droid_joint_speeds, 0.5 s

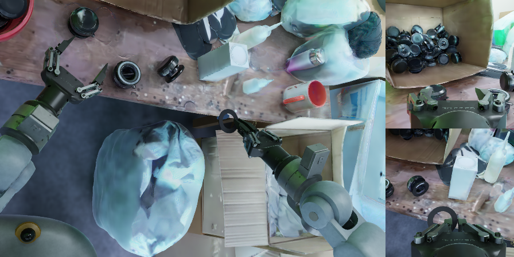R joints 14 1 -75 115 84 -18 12, 464 -342 113, 64 20 -75, 31 -95 1, 11. L joints 61 -69 -2 -96 -17 5 -1, 551 25 74, 87 -46 -20, -47 -88 -2, 82. Camera 255 240 858, 19 -51 -84, 8 -84 53

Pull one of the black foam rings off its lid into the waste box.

[-0.04, -0.26, -0.04, -0.07, -0.04, 0.13, -0.16, 1.00, 0.03, -0.04, -0.05, 0.09, 0.01, -0.17, -0.07, 0.20]
